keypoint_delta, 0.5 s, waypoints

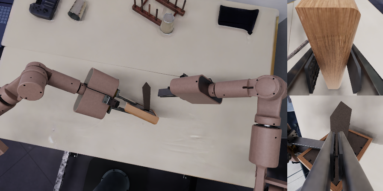R 61 720 134, -71 69 8, 68 72 -17, 2. L -53 755 89, 78 58 -24, -42 20 -88, 28. Camera 895, -1 99 17, 100 1 0

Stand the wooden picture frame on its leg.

R518480502502504492496498493 L495507509519482521492499474
